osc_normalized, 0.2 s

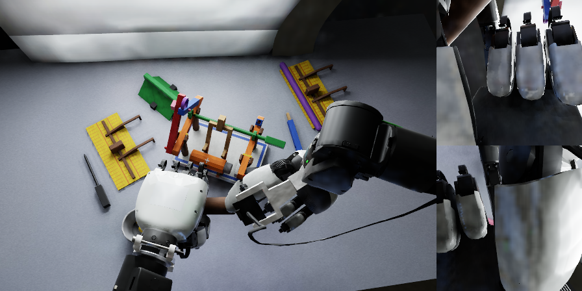R 306 0 180, 0 87 -49, -7 49 87, 27, tips 22 100 80, 27 51 86, 23 74 8, 40 72 -2, 58 70 -13. L 318 57 140, 18 -69 -70, 95 -5 30, 27, tips 34 -98 69, 36 -50 76, 15 -76 6, 30 -74 -6, 46 -72 -18. Camera 166 40 744, 40 -2 -92, -6 -100 0

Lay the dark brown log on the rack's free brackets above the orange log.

[0.002, 0.002, 0.001, 0.000, -0.008, 0.000, 0.31, 0.000, 0.000, 0.000, 0.000, 0.000, 0.000, 0.000, 0.000, 0.000, 0.000, 0.000, 0.000, 0.000, 0.000, 0.000, 0.000, 0.000, 0.000, 0.000, 0.000, 0.000, 1.00, 0.000, 0.000, 0.000, 0.000, 0.000, 0.000, 0.000, 0.000, 0.000, 0.000, 0.000, 0.000, 0.000, 0.000, 0.000]
